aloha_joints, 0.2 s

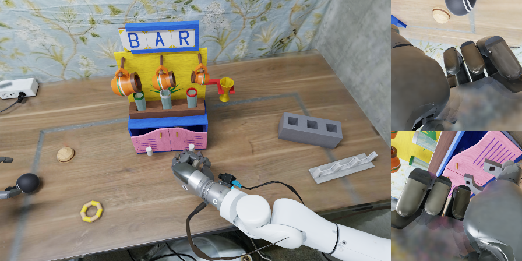R joints -54 -50 -45 -132 -141 20 23, 486 -41 117, 94 -27 -22, -30 -95 -10, 76, tips -65 -116 236, -62 -205 238, -22 -139 139, -2 -145 133, 13 -153 127. L joints 60 33 -33 -69 20 -43 -33, 502 470 136, 29 -62 -73, 93 36 6, 89, tips -64 121 217, -68 229 217, -21 150 135, -3 156 125, 14 163 110. Camera 108 26 793, 57 -12 -82, -20 -98 0
[1.047, 0.575, -0.576, -1.198, 0.356, -0.754, -0.567, 0.94, -0.064, 0.121, 0.217, -0.068, 0.229, 0.217, -0.021, 0.150, 0.135, -0.003, 0.156, 0.125, 0.014, 0.163, 0.110, -0.942, -0.866, -0.780, -2.302, -2.453, 0.351, 0.406, 0.81, -0.065, -0.116, 0.236, -0.062, -0.205, 0.238, -0.022, -0.139, 0.139, -0.002, -0.145, 0.133, 0.013, -0.153, 0.127]

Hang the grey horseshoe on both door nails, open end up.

[1.028, 0.600, -0.545, -1.120, 0.490, -0.807, -0.429, 0.97, -0.064, 0.122, 0.218, -0.068, 0.229, 0.217, -0.021, 0.150, 0.135, -0.003, 0.156, 0.126, 0.014, 0.163, 0.110, -0.873, -0.817, -0.883, -2.227, -2.645, 0.328, 0.360, 0.36, -0.065, -0.116, 0.236, -0.062, -0.205, 0.238, -0.022, -0.139, 0.139, -0.002, -0.145, 0.134, 0.013, -0.153, 0.127]
